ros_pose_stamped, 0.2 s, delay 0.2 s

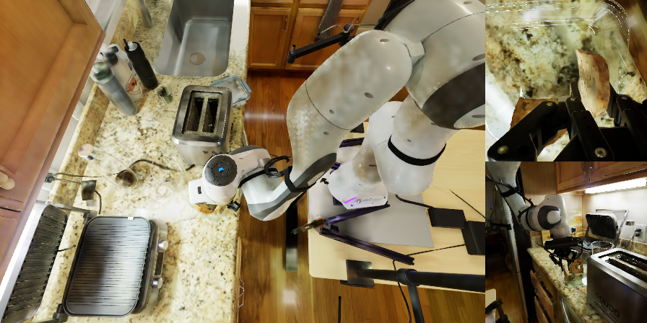R 470 114 71, 9 -5 -99, -86 51 -10, 28. Camera 380 305 859, 3 -40 -91, -100 -8 0
pose: {position: {x: 0.4700, y: 0.1136, z: 0.0710}, orientation: {x: -0.495, y: 0.867, z: -0.045, w: 0.024}}
gripper: {position: 0.0281}

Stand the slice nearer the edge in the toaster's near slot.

pose: {position: {x: 0.4694, y: 0.1156, z: 0.0724}, orientation: {x: -0.495, y: 0.867, z: -0.046, w: 0.028}}
gripper: {position: 0.0284}
